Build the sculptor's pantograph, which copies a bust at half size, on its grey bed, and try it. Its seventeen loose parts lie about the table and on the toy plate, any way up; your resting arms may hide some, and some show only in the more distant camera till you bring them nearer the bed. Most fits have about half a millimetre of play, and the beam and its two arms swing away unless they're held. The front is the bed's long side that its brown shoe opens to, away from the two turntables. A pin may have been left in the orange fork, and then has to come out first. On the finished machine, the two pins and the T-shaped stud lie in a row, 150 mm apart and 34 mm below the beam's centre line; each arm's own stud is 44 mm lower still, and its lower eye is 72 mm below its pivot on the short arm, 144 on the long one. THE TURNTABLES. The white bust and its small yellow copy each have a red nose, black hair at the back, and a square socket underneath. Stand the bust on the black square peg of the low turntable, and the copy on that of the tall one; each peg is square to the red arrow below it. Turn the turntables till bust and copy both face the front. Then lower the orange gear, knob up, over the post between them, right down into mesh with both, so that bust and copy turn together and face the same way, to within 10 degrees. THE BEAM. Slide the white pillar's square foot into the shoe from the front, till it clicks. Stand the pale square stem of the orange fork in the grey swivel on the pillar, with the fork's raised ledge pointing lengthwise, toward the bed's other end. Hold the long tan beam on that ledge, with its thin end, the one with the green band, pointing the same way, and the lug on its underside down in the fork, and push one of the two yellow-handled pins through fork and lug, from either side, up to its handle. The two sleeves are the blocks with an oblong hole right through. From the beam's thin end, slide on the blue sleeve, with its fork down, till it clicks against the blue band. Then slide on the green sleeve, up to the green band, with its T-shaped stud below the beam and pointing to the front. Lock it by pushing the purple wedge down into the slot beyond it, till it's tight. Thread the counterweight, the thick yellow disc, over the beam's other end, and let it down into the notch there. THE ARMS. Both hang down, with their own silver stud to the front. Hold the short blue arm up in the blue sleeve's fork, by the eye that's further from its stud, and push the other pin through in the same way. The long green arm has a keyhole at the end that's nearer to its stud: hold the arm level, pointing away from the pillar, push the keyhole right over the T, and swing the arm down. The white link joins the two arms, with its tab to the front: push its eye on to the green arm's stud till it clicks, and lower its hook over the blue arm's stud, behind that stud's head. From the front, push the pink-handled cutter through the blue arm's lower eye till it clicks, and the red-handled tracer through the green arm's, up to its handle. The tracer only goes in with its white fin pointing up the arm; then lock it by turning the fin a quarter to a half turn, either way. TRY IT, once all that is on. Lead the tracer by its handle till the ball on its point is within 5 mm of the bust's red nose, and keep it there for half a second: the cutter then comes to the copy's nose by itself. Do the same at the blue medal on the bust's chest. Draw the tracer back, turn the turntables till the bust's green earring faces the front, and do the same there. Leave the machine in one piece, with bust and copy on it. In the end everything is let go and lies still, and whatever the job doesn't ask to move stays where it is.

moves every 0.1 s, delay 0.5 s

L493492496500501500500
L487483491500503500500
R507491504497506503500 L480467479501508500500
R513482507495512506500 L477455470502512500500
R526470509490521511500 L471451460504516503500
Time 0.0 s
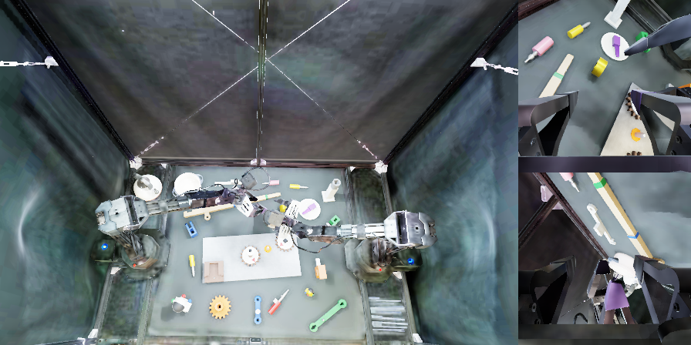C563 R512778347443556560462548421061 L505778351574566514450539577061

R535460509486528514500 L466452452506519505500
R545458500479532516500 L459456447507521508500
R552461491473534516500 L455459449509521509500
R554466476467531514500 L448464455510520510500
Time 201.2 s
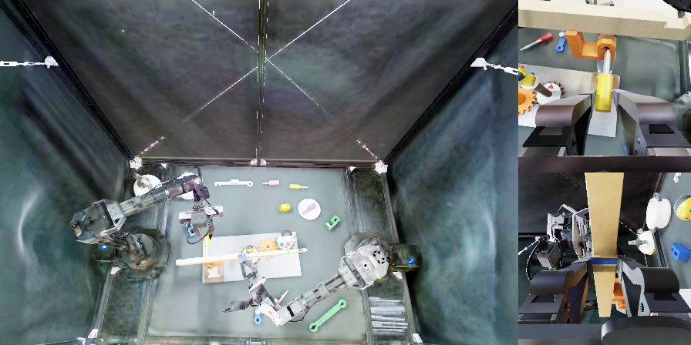C563 R482755296442501581498600498024 L454762311511570430598503519017

R499500498 L501499502
hold
R500500498 L501498501501501499490
R500500498 L501497499502501498490
R499501498 L501496499503501498490
R500500498 L501496499504501498490
R500500498 L499498496503501499490
R500500498 L498500494501501500490
R500500498 L497501495
R499500497 L497501494
R500500498 L498501493
R500501498 L498501492
R500501498 L498501492
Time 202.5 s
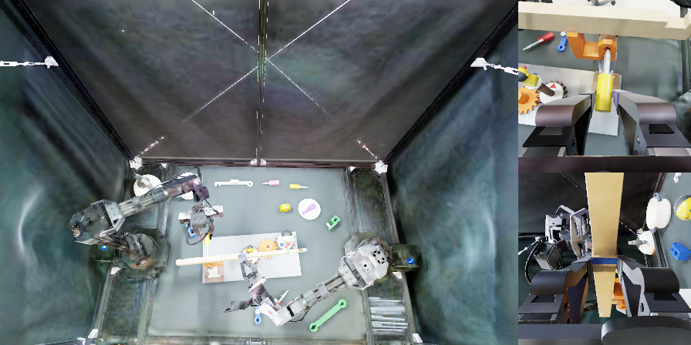C563 R482755296442501581498600498024 L454762311512572431598502519017

R500501498 L498501492
R500500498 L498501491
R500500498 L497501491
R500500498 L497501491
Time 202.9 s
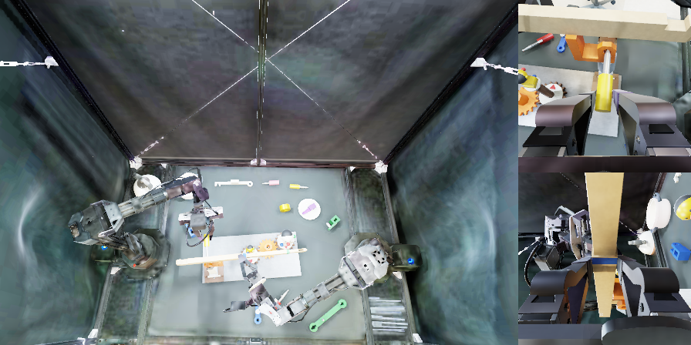C563 R482755296442501581498600498024 L454762309512572432598502518017

R500500498 L498500492
R500500498 L500500494500501502490
R500500498 L499500496
L499500496
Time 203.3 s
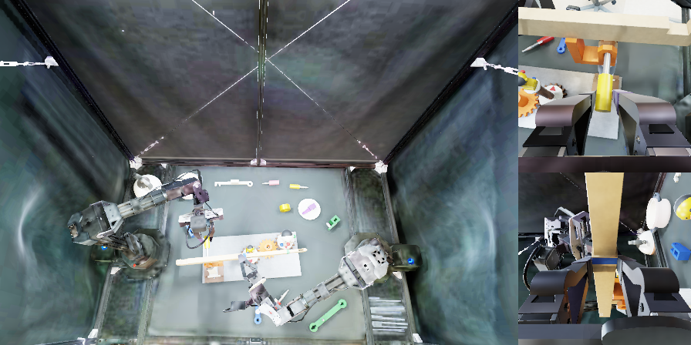C563 R482755296442501581498600498024 L455762308512572432598501519017

R500500498 L500500496
L499500496
R500501498 L500500497
R500500498 L499500496
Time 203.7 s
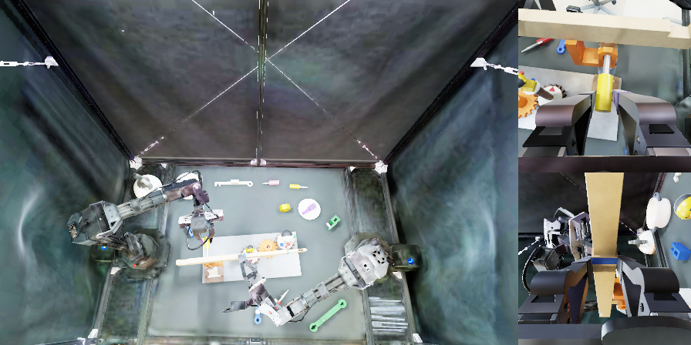C563 R482755296442501581498600498024 L455762307512572432598503520017

R500500498 L499500496
L499500496
L500500496
L500500497
L499500496
L500500497
L500500497
L500500497
L500500497
L500500496
L499500497
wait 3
L500499496500500500505
L500498492500500499500
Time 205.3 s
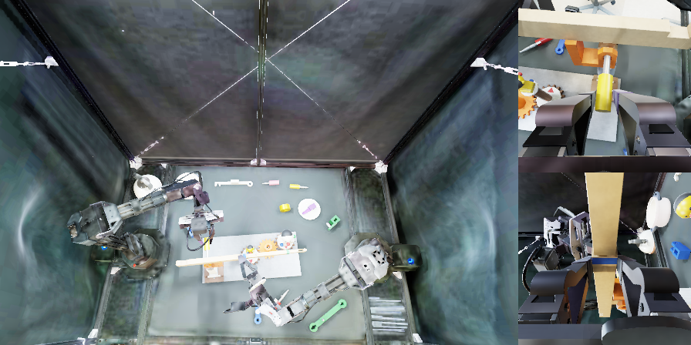C563 R482755295441501581498600498024 L455762307511572432598503519017

L500498491501500499500
L500498490
L500499489502500500500
R500500502 L500499488
R500501502 L501496490503500498500
R499500503 L503494491504501498500
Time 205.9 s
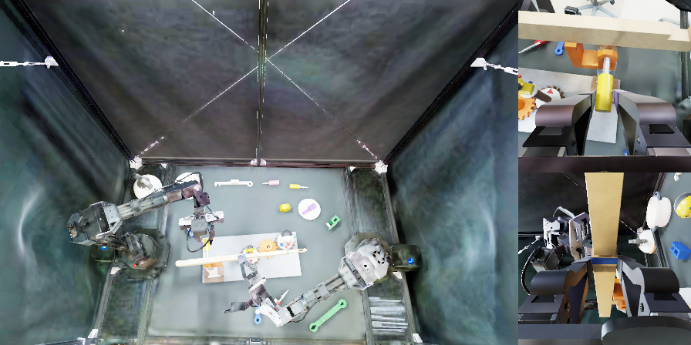C563 R482755295441501581498600498024 L455762306511572432598503519017

R499500503 L502494492503501498500
R500501502 L502495493503502499500
R500501502 L503495493502502498500
R499500503 L503495493
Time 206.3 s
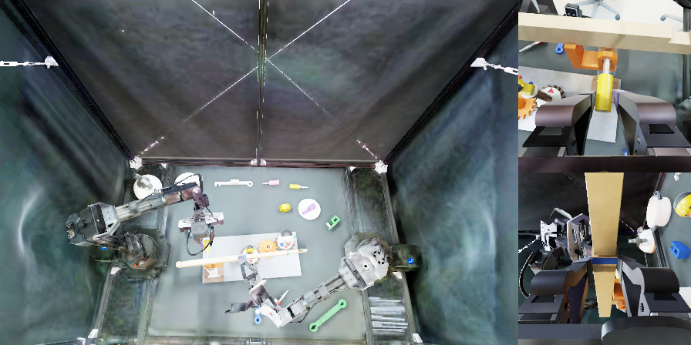C563 R482755294441500581498600498024 L455761305512575435598503520017

R499501502 L501498493499501499500
R499501502 L500501493498501501500
R499500502 L500503494497500501500
R499500502 L500504493495500501500
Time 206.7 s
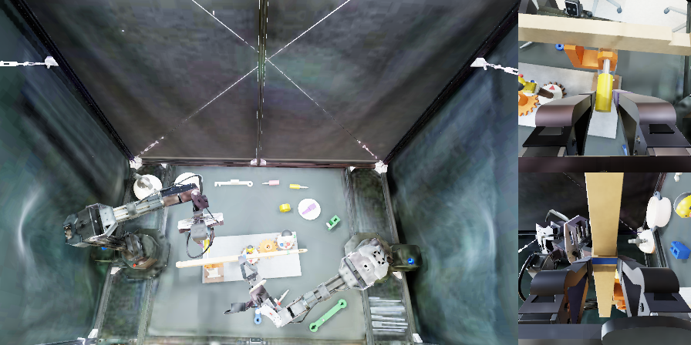C563 R482755294441500581499600499024 L455761305511578438598502520017

R499500503 L500505493494501501500
R499501502 L501505495493500500500
R499500502 L500505495493500500500
R499501502 L500505495492500500500
R499501502 L500505497493500500500
R499500502 L499504498494499500500
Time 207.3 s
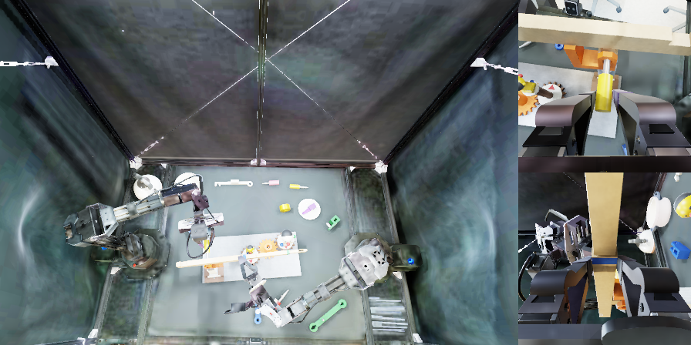C563 R482755295441500581499600499024 L455761305511577437598503520017

L499503498496499500500
L500503498497499500500
L501500497498499499500
L501497497500499498500
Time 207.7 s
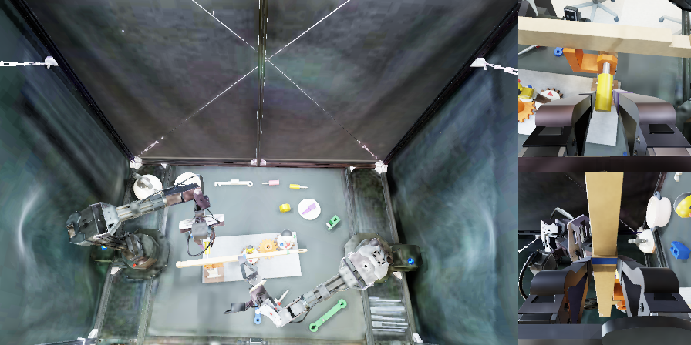C563 R482755295441500581498600498024 L455762303510572432598504519017

L502495497502499498500
L502494496503500497500
L501493496504500498500
L502494496504500498500
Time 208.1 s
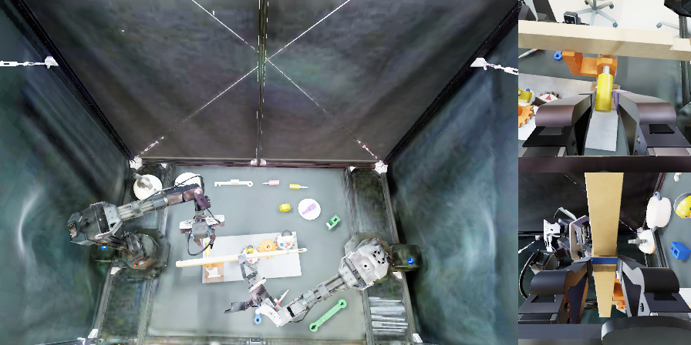C563 R482755295441501581498600498024 L455762302510571430598504519017

L502494495503500498500
L502494495
L502494496
L502494496
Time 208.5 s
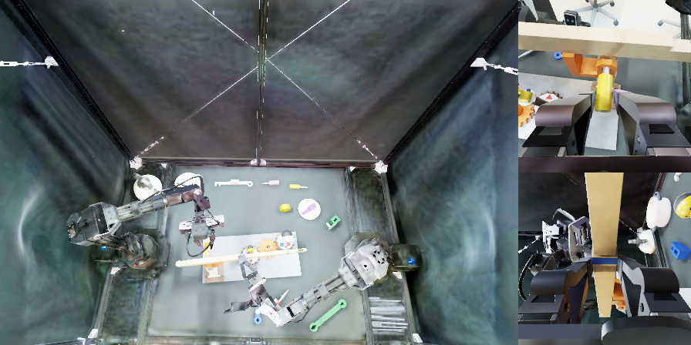C563 R482755295441500581498600498024 L455762302511572432598503519017

L502494496
L502494495
L503494495
L502494494
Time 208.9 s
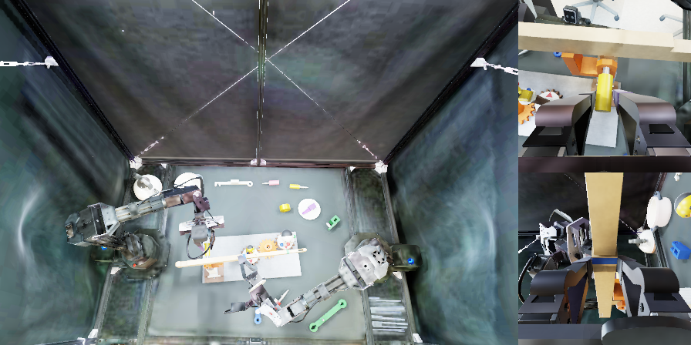C563 R482755295441500581498600498024 L455762302511574434598503519017

L500500500500500500500
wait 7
R500500501500500499514 L501501501501500500490
R501501500500500499510 L502502502
R500500501500500499507 L502502502
R501499495 L501502502
R501498492 L499504502501497501490
R501499490 L498505503500496501490
R501498490 L497504500499497501490
R501498491 L498504499
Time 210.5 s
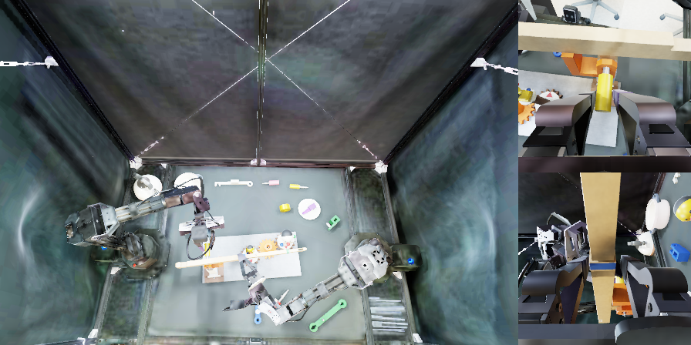C563 R481755297443501582499600497033 L455762302511575434598503519017

R501498491 L498503499498497501490
R501497490 L498502498497496500490
R501499491 L499501498500496500490
R501497491 L500498498503498500490
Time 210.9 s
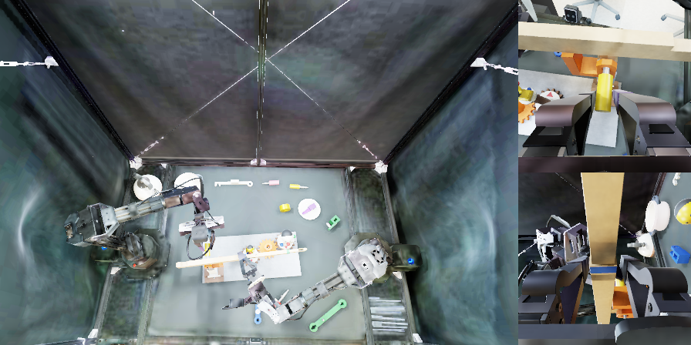C563 R481755298443501582499600497033 L455762301511574434598503520017

R501498490 L502497498503499499490
R501498491 L503500498502501500490
R501498491 L504502497502503501490
R501498490 L504503496500504501490
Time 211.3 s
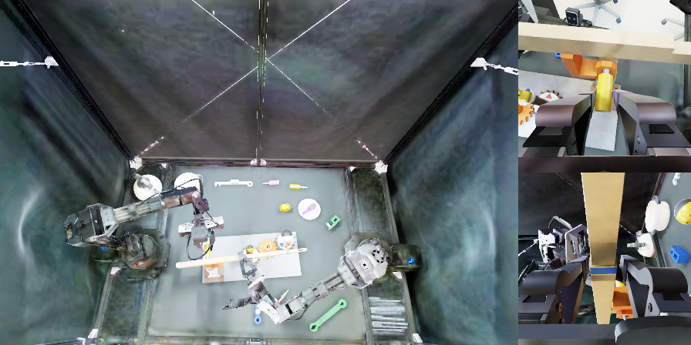C563 R481755298443501582499600497033 L455762301513573433597503522017

R501498491 L504503496498504500490
R501498490 L502504496496502500490
R501498491 L500507499496499501490
R501498490 L499507499496498501490
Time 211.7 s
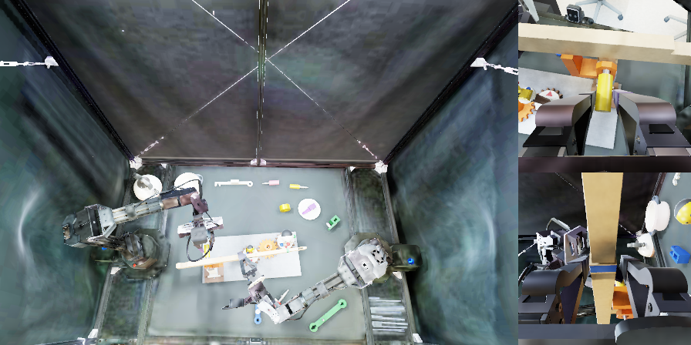C563 R481755298443501582499600497033 L455762301512575435597503522017

R501499490 L498504497497497501490
R501498490 L497502496499496500490
R501498491 L496502495501496500490
R501498491 L497501495502497500490
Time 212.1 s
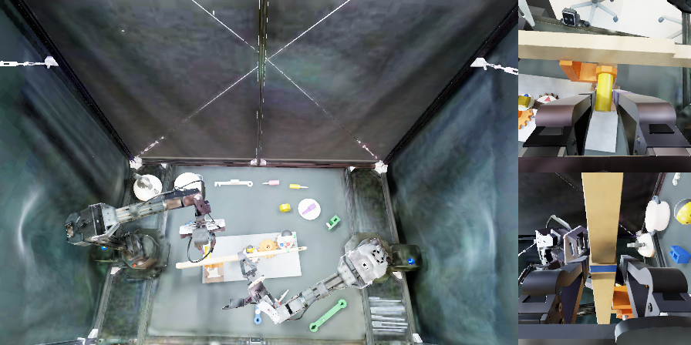C563 R481755298443501582499600497033 L456762299510573433598504519017

R501498490 L500502497502499501490
R501498490 L502503499501501501490
R501498492 L503503501501503501490
R501498493 L501501500
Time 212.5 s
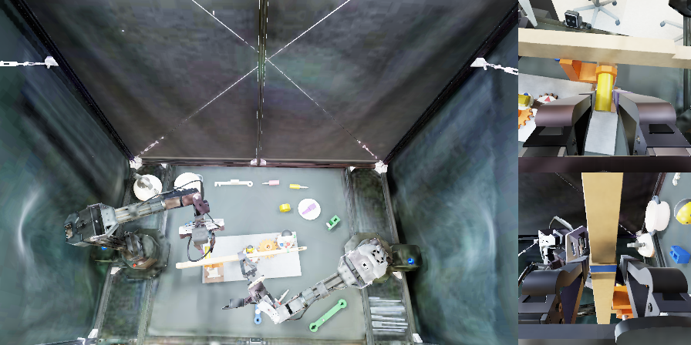C563 R481755298443501582499600497033 L456762299513573433597503523017

R501498494 L500498500502502499490
R501499496
R501499496
R501498496
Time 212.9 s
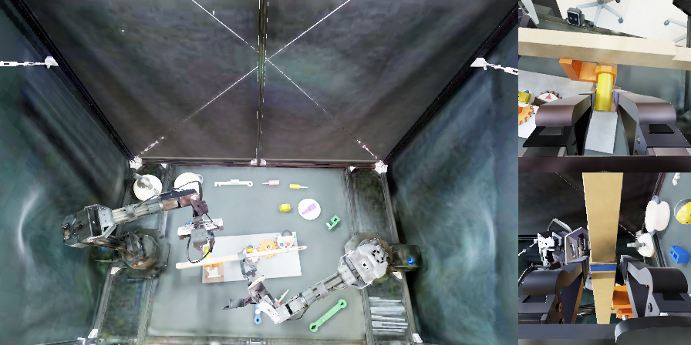C563 R481755297443501582499600498033 L455762299513574434597504524017

R500499496
R500499497
R501498497
R501499497
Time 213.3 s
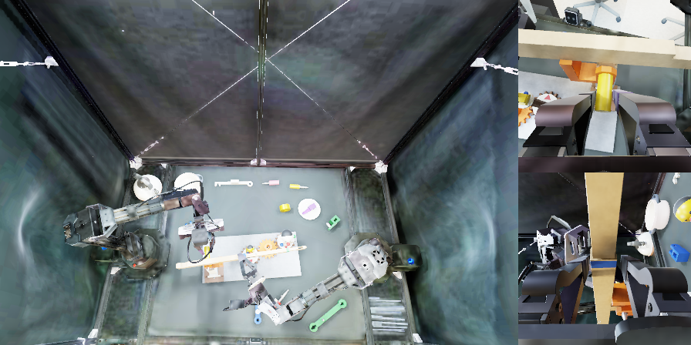C563 R481755297442501582499600498033 L455762299512574434598504522017

R501498497
R501498496
R501499496
R501499497
R501498497
R501499496
R501498496
R500499496
R501499496
R501499496
R500498497
R501498496
R501498496
R501498496
R501499496
R501498497
R501498497
R501500498
R501498498
R501499498501500500521 L499500500500500500528
R500499498500500500521 L500499500500500500528
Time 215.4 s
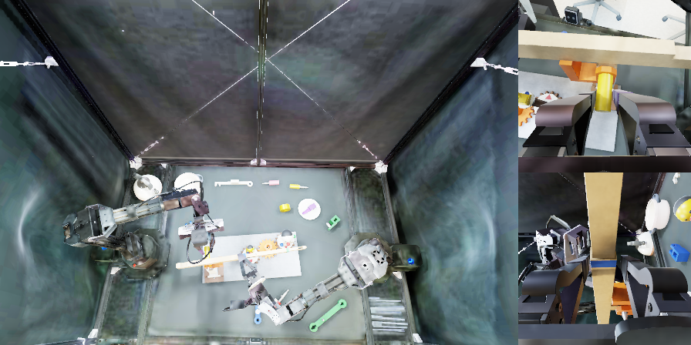C563 R481755296442501581499600498033 L455762299512575435598503521017

R501499498500500500512 L500500500500500500520
R501499497 L500503502
R500499497 L500503502
R501499498 L500503502
R500500497 L500503502
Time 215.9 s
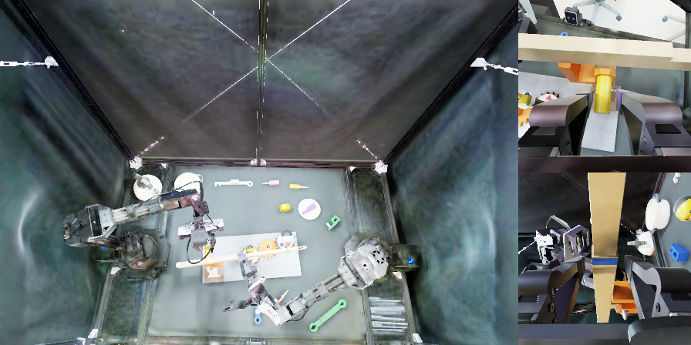C563 R481755296442501582499600498052 L455761298512575435598502521040

R503500494 L500500505
R506499490 L500497508
R508500487 L498493513
R509501486 L498491516
R513500483 L498488520
R516500480 L498485522
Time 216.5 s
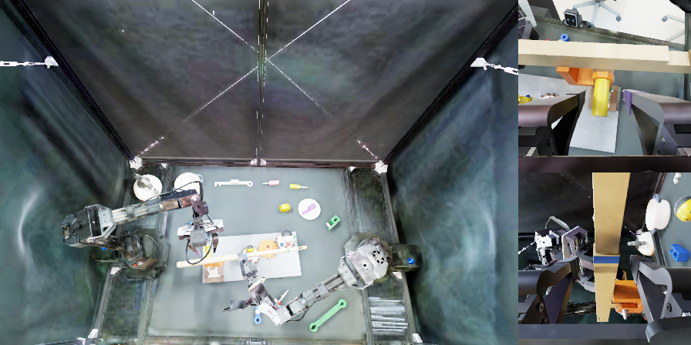C563 R482755296442501582499600498053 L455761298512575435598502520043

R518500477 L494490533503495502500
R518499476 L490496542506493502500
R514493475493494499500 L483517553510488503500
R510487473486488497500 L478532559514485504500
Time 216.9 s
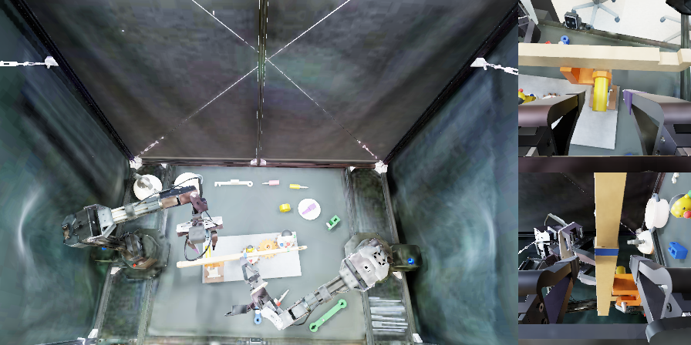C563 R484755292442501582499600498053 L455756301512574434598502519043

R503481474475479496500 L469547558516483506500
R499478478467473495500 L463555553516484508500
R499478483460470497490 L458560547515486509500
R502481487457471499490 L454562542515488510500
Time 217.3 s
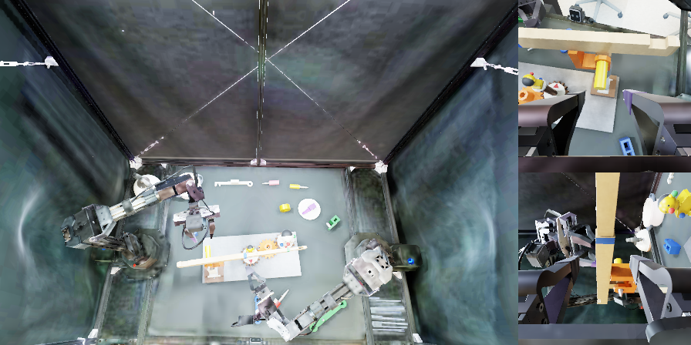C563 R489755283441503580500600496053 L452754313515578439597500525043

R507482498454476502494 L454562534513490509500
R511485503453480504500 L456562527512492509500
R514486514451487507500 L465558515508494508500
R515487522449493509500 L475553506505497507500
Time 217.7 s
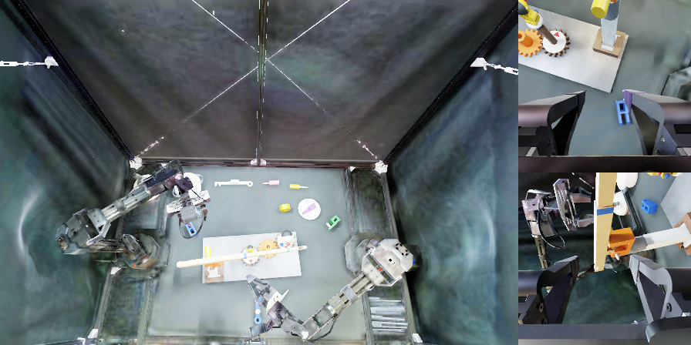C563 R489748273421531552511592462050 L442769331520589459591498541043

R514491540450503512500 L485543499502498505500
R512493554450510513500 L491535497500499504500
R513500566456516513500 L493524496498499504500
R512506567463516509500 L492516495498500504500
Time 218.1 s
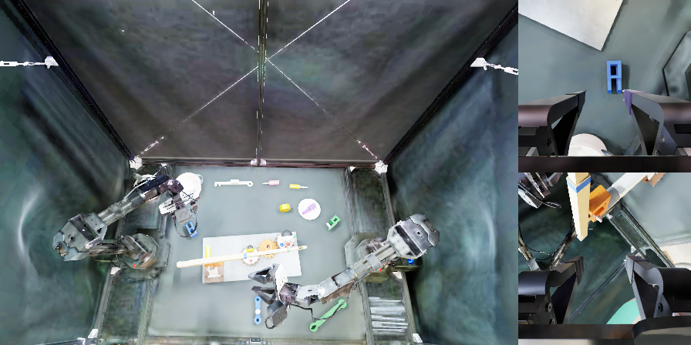C563 R493741273410544507523559423044 L429788341517596476587497549043

R509508549476515508500 L492511496498500503500
R512511550479517508500 L492510496498500503500
R509511534483514506500 L493509496498499503500
R513514555477521507500 L492509496498499503500
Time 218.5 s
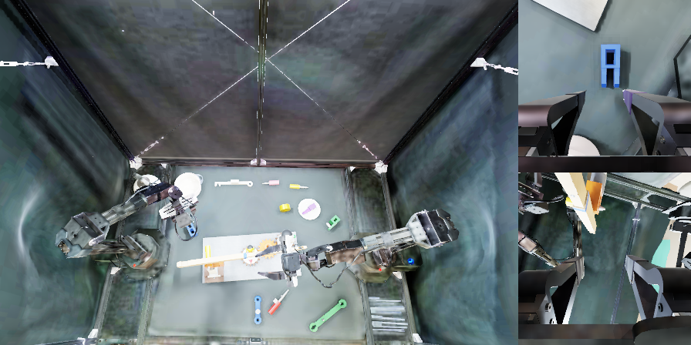C563 R497737288405530492512513402044 L428797342516597479587496550043

R519519566476525507500 L492509496498499503500
R524521573478526507500 L492509496498499503500
R525521562482523506500 L492509497498499503500
R524520552486520504500 L492509497498499503500
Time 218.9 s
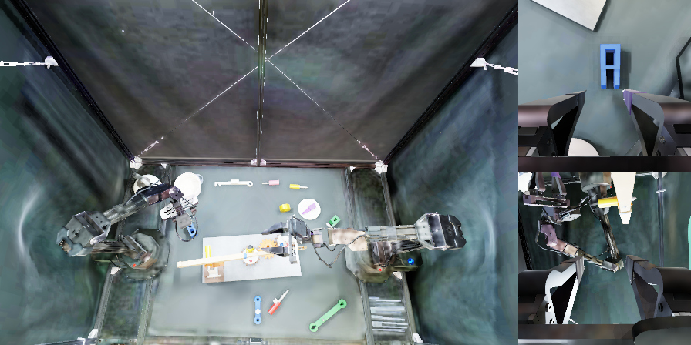C563 R502738307402519502495484401044 L428798341516597479587497549043

R518517537490515503500 L492509496498499503500
R515515527493511501500 L492509496498499504500
R509511517497507500500 L492509497498499504500
R504508509498504500500 L492508497498500503500
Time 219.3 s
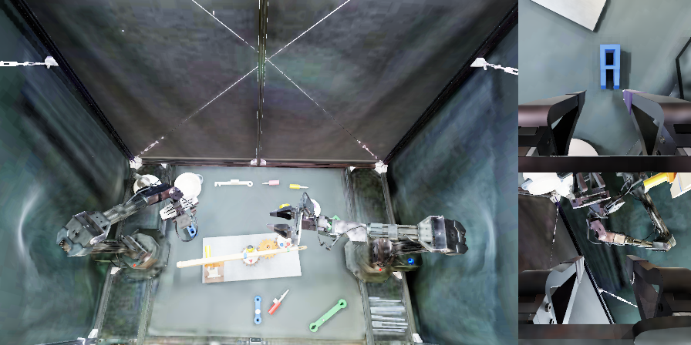C563 R509742330404514525471458414044 L428798341516597479587497549043

R501507505 L492508497498500503500
R501508504 L492509497498499503500
R501508504 L492508497498499503500
R501507504 L492508497498499503500
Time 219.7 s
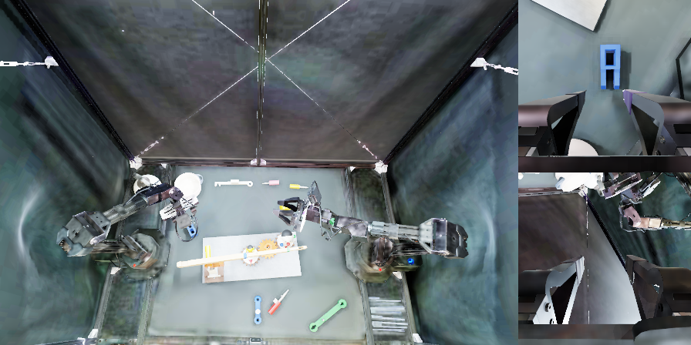C563 R515746339408513537462449423044 L428798341516597479587497549043

R501507504 L493508498498499503500
R501507504 L492508497498499503500
R501507504 L492508497498499503500
R501507504 L492508497498499503500
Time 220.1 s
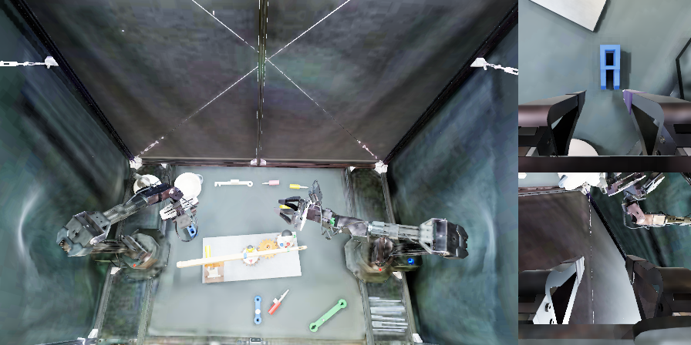C563 R515745339408513537462448424044 L428798341516597479587497549043

R501508504 L493508498498499503500
R501508504 L492508497498499503500
R501507504 L492508497498499503500
R501507504 L491509497498499504500
R501507504 L492508497498499503500
R501507504 L492508498498499503500
R501507504 L493508498498499503500
R501507504 L492508498498499503500
R500506504 L492508498498499503500
R500506503 L492508497498499503500
R500505504 L492509497498499503500
R500506503 L492509497498499504500
R500506503 L493508498498499503500
R500505503 L492508498498499503500
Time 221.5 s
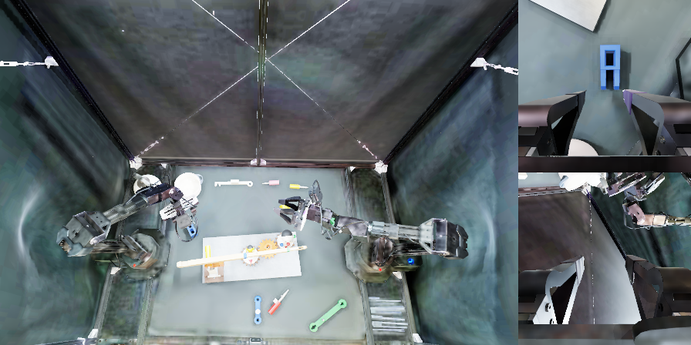C563 R515746340408513538462448424044 L428798341516596479587497549043

R500506503 L492509497498499503500
R500506503 L490514496498499504500
R500506504 L487520495497499506500
R500506503 L486525493496499506500
R500506503 L487526493497499506500
R500506503 L489520494497499505500
R500506503 L491518493498499504500
R500506503 L492519493498500504500
R500506503 L493519493498500503500
R500506503 L492515493498500503500
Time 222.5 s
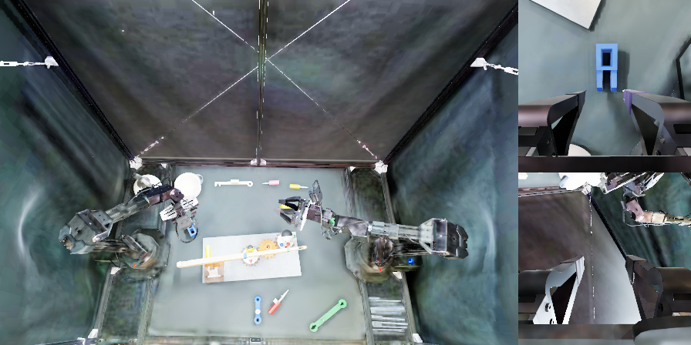C563 R515746340408513538462448424044 L427803340514597478587499550043

R500506503 L491515493497500504500
R500506503 L492516493498500504500
R500506504 L491517492498500503500
R500507503 L492514493498499503500
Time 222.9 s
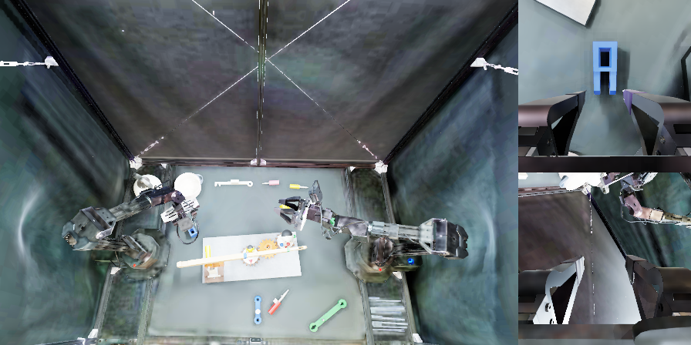C563 R515746340408513538462448424044 L427806340513597478587500550043

R500504502 L491511494497499503500
R500504501 L491509494497500503500
R500505502 L491508494498500503500
R500504501 L490508495498499504500
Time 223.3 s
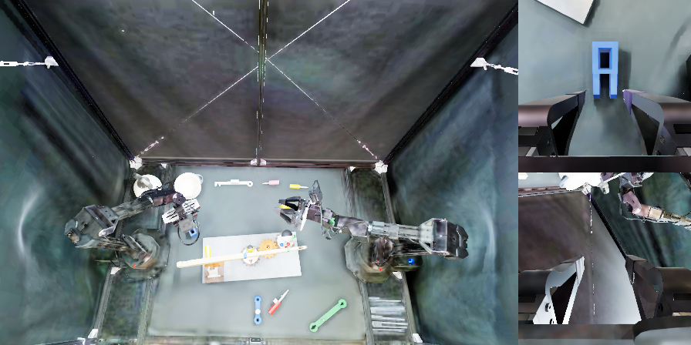C563 R515746340408513538461448424044 L427808339513597478587500550043

R500504502 L490508495498499504500
R500504502 L490508495498500504500
R500503502 L490508494498500504500
R499503501 L490508494498500504500
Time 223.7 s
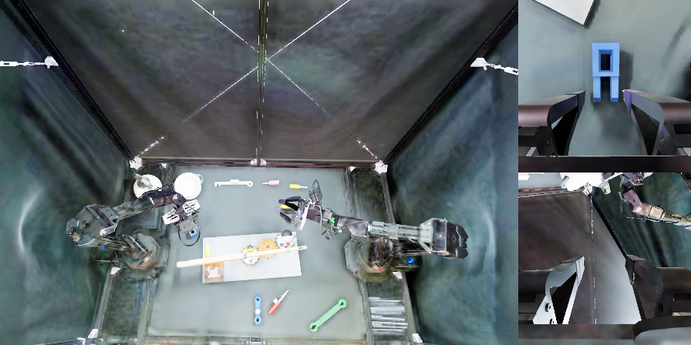C563 R515746340408513538461448424044 L427809339513597478587499550043

R499503501 L490508495498500503500
R499503502 L491508495498499503500
R500503501 L490508495498499504500
R500503501 L491507495498499503500
R500503501 L490508495498499503500
R500503501 L491507495498499503500
R499503501 L490507495498499503500
R499503501 L490507495498499503500
R500504501 L490508496498500503500
R500504501 L490508495498500504500
R500503502 L491508495498499504500
R500503502 L491507496498499504500
R500503502 L490507495498499503500
R500503502 L491508496498500503500
R500503502 L491507496498499503500
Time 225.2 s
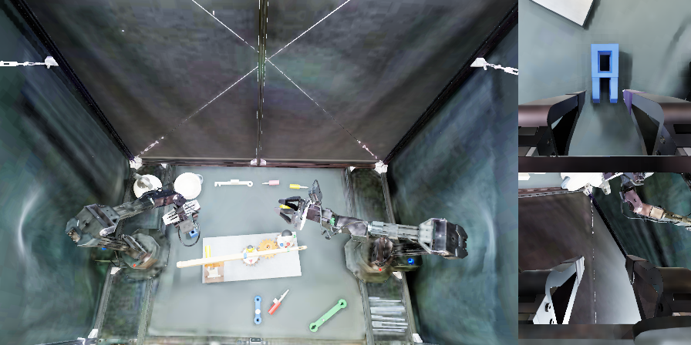C563 R515747340409513538461448424044 L427810339513597477587500550043

R500503501 L490508496498499503500
R500503501 L490508496498499503500
R500504501 L491507496498500503500
R500504501 L490508496498500504500
R500503502 L490510494498499504500
R500503501 L490513494498499504500
R500503501 L489513494498499504500
R500503502 L490511494498499504500
R500503502 L490509494498500504500
R500503502 L490509494498500504460
R500503501 L490509494498500504460
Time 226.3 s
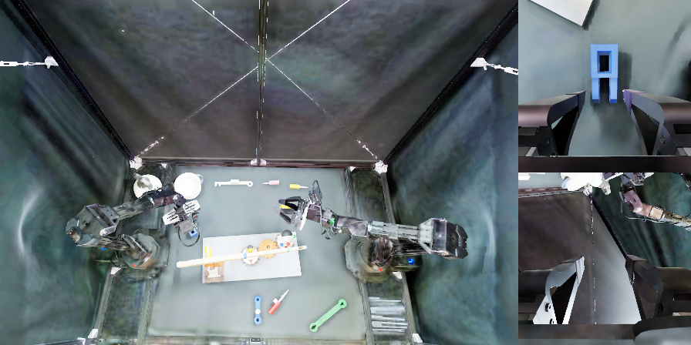C563 R515747340408513538461448424044 L427810338513597477587500550043

R500503502 L489509494497499504471
R499503501 L490508494498499504476
R500503501 L490508494498499504477
R500502502 L490508495498499504477
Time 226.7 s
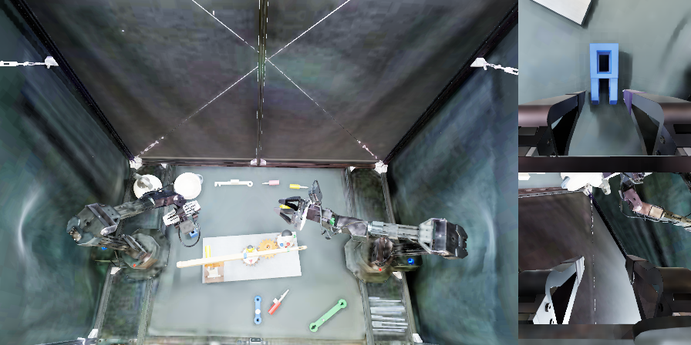C563 R515747340408513538461448424044 L427811338513597477587500550029

R499503501 L490508495498499503490
R499503501 L491506496498500503490
R500503501 L490507495498500503490
R500503502 L490507496498500503490
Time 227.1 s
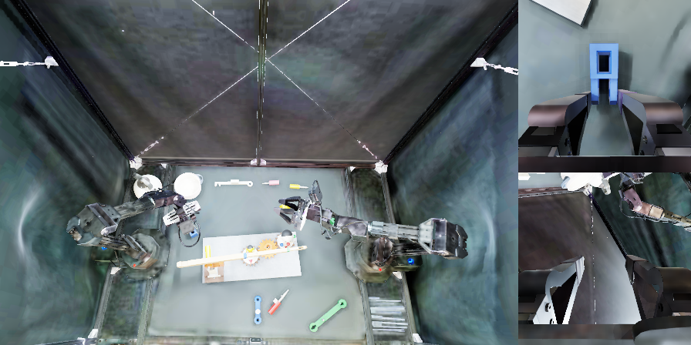C563 R515747340408513538461448424044 L427811338513597477587500550024

R500502501 L491507496498499503490
R500503502 L491507496498499503490
R500503501 L491507496498499503490
R500503502 L491507496498499503490
R500502502 L491507496498499503490
R500503501 L491507496498499503490
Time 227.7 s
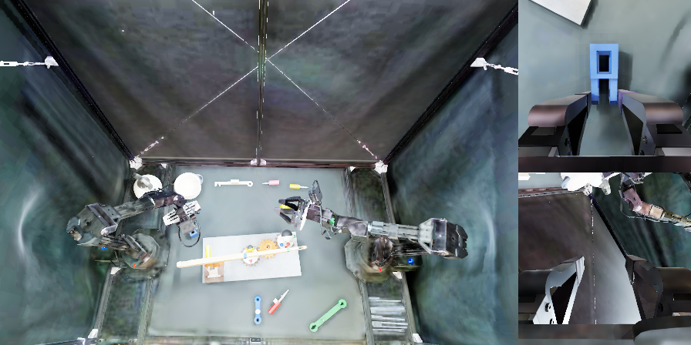C563 R515747340408513538461448424044 L427811338513597477587500550024

R500503501 L491507496498499503490
R500504502 L491507496498499503490
R499503501 L491507496499500503490
R500502501 L491507496499500503490
R500502501 L491507496498499503490
R499503501 L490507496498499503490
R500502502 L490507496498499503490
R500503501 L490507496498499503490
R500502501 L491506496499499503490
R500502502 L491507496499500503490
R500503502 L490507496498500503490
R500502501 L491507497498499503490
R500502501 L490507496498499503490
R500503502 L491507496499499503490
R500502501 L491507496499499503490
R500502502 L490507496498499503490
R500502501 L490507496498499504490
R500503501 L491496497498499503490
R500503501 L491486496498499503490
R499503501 L493473498499499503490
R500503501 L496466500
R500503502 L511461498494493499490
R500502502 L526458495488487495490
R500503501 L544460494481481492490
R500502501 L555464494477478490490
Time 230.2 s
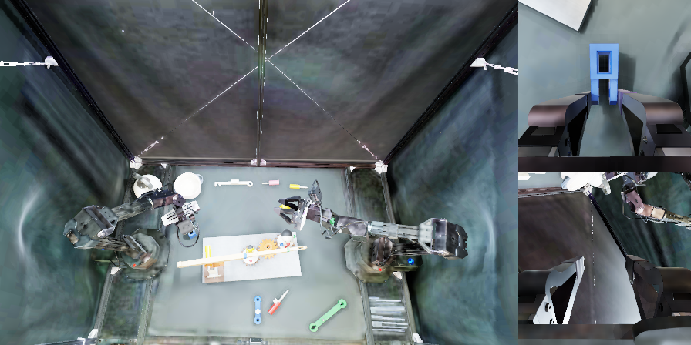C563 R515747340408513538461448424044 L426807337512596476587502550024

R500503501 L561469498473477489490
R500502501 L564471501472477489490
R499503501 L565473506470478490490
R500502501 L566472510470478490490
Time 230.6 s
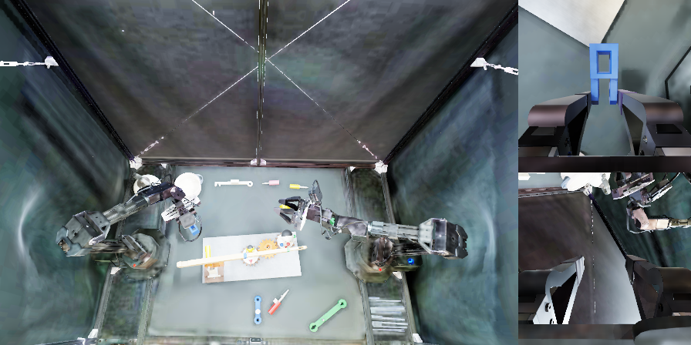C563 R515747340408513538461448424044 L435790336522592467579503561024

R499503501 L566473514469479491490
R500504502 L566473517470480491490
R500503502 L563475517472483492490
R500503501 L560478517475485493490
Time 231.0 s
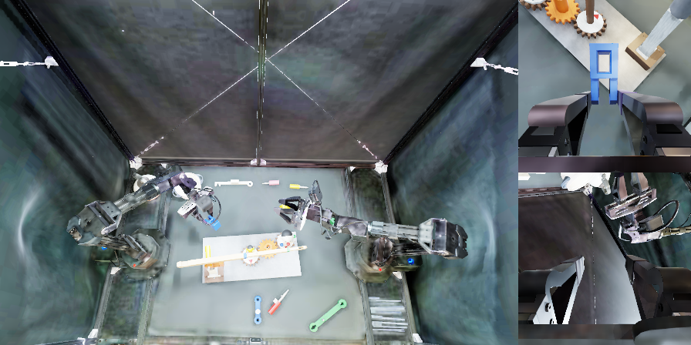C563 R515747340408513538461448424044 L458778335545573449561516577024

R500503501 L552484512480489495490
R500502502 L545488507485492496490
R500503502 L533494502491495498490
R500502501 L524496500496497499490
